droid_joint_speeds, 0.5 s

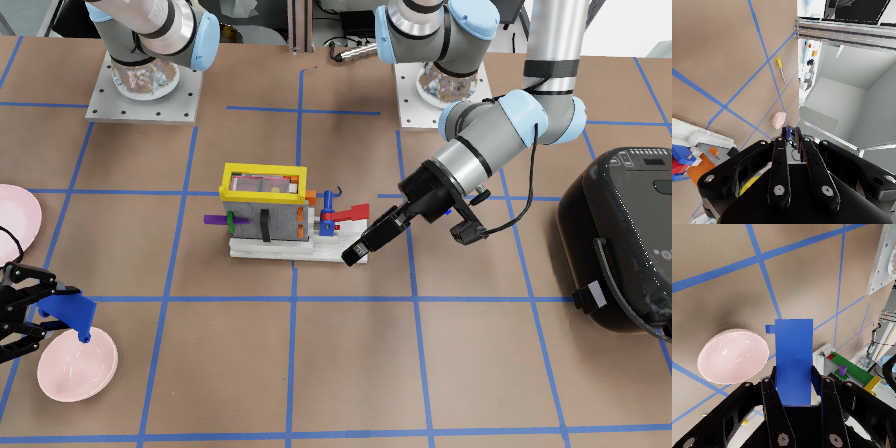R joints 71 -56 73 -77 -69 88, 615 -349 148, -34 51 -79, -82 25 51, 52. L joints -84 -104 -127 4 37 -70, 569 85 246, 49 -75 -44, 52 -15 84, 17. Camera 826 17 823, -47 7 -88, 2 100 7

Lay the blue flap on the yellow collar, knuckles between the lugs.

[0.22, 0.00, -0.02, 0.24, 0.50, 0.17, 0.86, -0.13, -0.10, -0.04, 0.59, 0.15, -1.44, 0.80]
